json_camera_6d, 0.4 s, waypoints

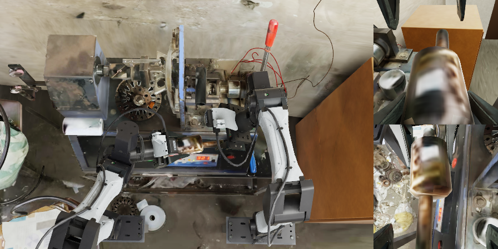R 87 26 1188, -64 33 69, -12 -93 34, 83. L -10 62 1219, 94 -10 33, 17 96 -20, 52. Camera 1342, 0 -24 -97
{"right": {"position": [0.087, 0.026, 1.188], "rotation": [-0.757, -0.138, -0.639, -0.118, -0.932, 0.342], "gripper": 0.083}, "left": {"position": [-0.010, 0.062, 1.219], "rotation": [0.297, -0.244, -0.923, 0.171, 0.965, -0.200], "gripper": 0.052}}

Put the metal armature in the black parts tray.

{"right": {"position": [0.076, 0.034, 1.183], "rotation": [-0.755, -0.136, -0.641, -0.145, -0.920, 0.365], "gripper": 0.084}, "left": {"position": [-0.005, 0.046, 1.192], "rotation": [0.254, -0.119, -0.960, 0.151, 0.985, -0.082], "gripper": 0.011}}
